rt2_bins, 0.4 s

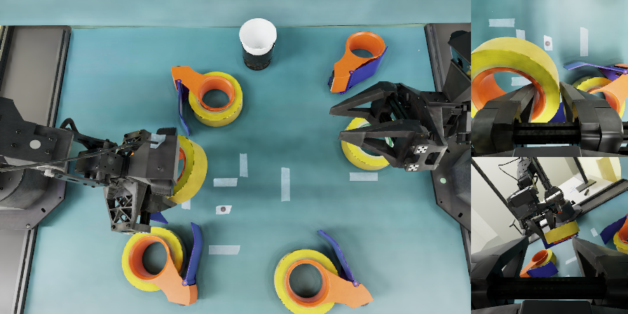R 37 -140 252, -1 100 2, 85 1 -53, 54. L -44 128 135, -8 -45 -89, -100 0 10, 26. Camera -135 -4 679, 28 4 -96, 1 -100 -4

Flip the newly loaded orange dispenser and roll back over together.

0 128 128 128 128 128 128 31 135 142 107 180 115 101 255
